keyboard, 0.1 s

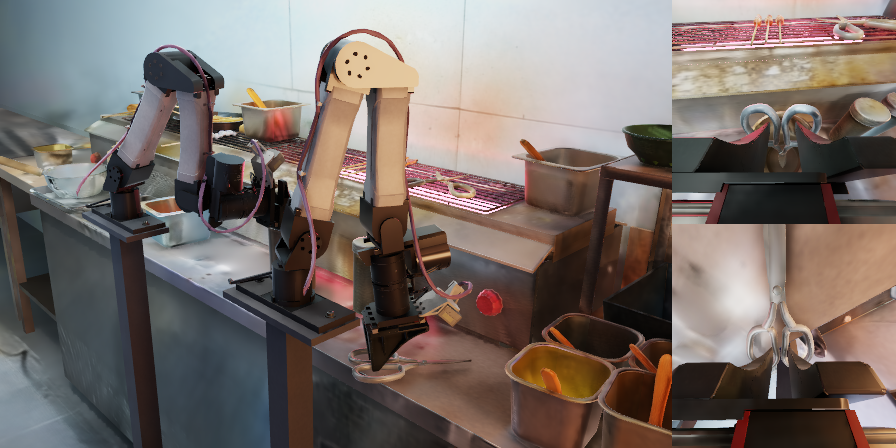R 72 566 969, 14 99 0, 12 -1 -99, 23. L -86 419 1327, 79 7 61, 61 1 -79, 40. Camera 575, 0 32 95, 100 0 0

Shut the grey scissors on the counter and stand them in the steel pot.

R> x23
